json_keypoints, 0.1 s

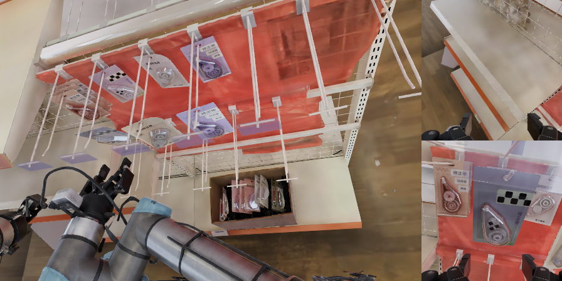R 360 217 1031, 92 0 -40, 6 -99 14, 69. L 246 448 1039, 37 44 -82, 81 -58 5, 74. Camera 109 -233 1593, 42 29 -86, -2 -94 -33
{"right": {"points": [250.2, 216.5, 1078.0, 357.6, 260.5, 1024.3, 363.2, 172.8, 1037.0]}, "left": {"points": [202.2, 395.1, 1137.5, 284.4, 421.2, 1041.7, 207.9, 475.8, 1037.2]}}

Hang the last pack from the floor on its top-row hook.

{"right": {"points": [210.3, 213.8, 1078.4, 317.5, 258.6, 1024.6, 323.5, 170.1, 1037.4]}, "left": {"points": [202.1, 395.1, 1137.6, 284.3, 421.2, 1041.8, 207.9, 475.7, 1037.2]}}
